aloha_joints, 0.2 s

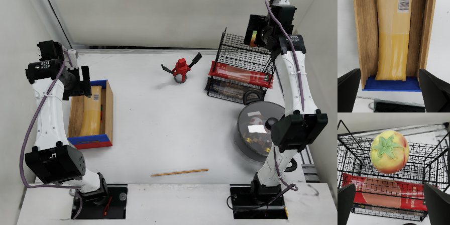R joints 2 108 121 -42 9 6, 525 -310 326, 86 -14 -49, -16 -99 0, 87. L joints 13 86 98 -72 2 5, 315 375 247, 47 7 -88, 13 -99 -1, 76. Camera -155 46 951, 49 -1 -87, 0 -100 1
[0.227, 1.510, 1.704, -1.258, 0.032, 0.087, 0.87, 0.034, 1.889, 2.118, -0.741, 0.159, 0.099, 1.00]

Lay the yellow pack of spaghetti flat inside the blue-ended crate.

[0.227, 1.501, 1.715, -1.283, 0.052, 0.104, 0.87, 0.034, 1.889, 2.118, -0.741, 0.159, 0.099, 1.00]
